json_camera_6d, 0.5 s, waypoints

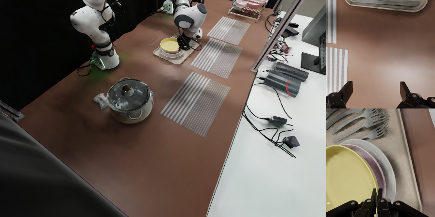R 129 -461 1108, -25 26 93, 59 81 -6, 4. L 293 -887 1281, 16 60 78, -88 -27 39, 82. Camera 762, 0 -55 -84
{"right": {"position": [0.129, -0.461, 1.108], "rotation": [0.769, -0.532, 0.354, 0.587, 0.807, -0.064], "gripper": 0.004}, "left": {"position": [0.293, -0.887, 1.281], "rotation": [-0.450, 0.749, -0.487, -0.878, -0.271, 0.394], "gripper": 0.082}}

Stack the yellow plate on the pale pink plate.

{"right": {"position": [0.132, -0.455, 1.116], "rotation": [0.770, -0.531, 0.354, 0.587, 0.807, -0.067], "gripper": 0.000}, "left": {"position": [0.293, -0.887, 1.281], "rotation": [-0.447, 0.750, -0.488, -0.880, -0.269, 0.392], "gripper": 0.088}}
